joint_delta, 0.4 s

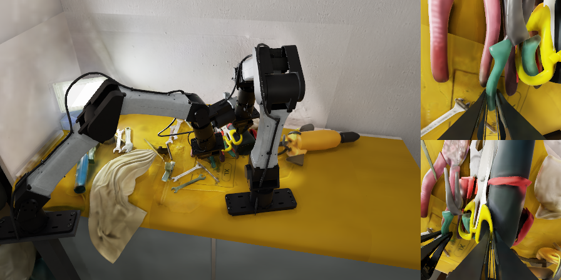R joints 0 84 52 -50 -4 -16, 266 -299 67, 14 7 -99, 29 -96 -3, 6. L joints -71 142 120 -54 -8 -70, 194 -194 17, 21 -20 -96, -2 -98 20, 16. Camera -552 -95 696, 78 -10 -62, -13 -99 0

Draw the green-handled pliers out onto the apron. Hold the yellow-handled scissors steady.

R499487550441499499494 L471495512484313519484
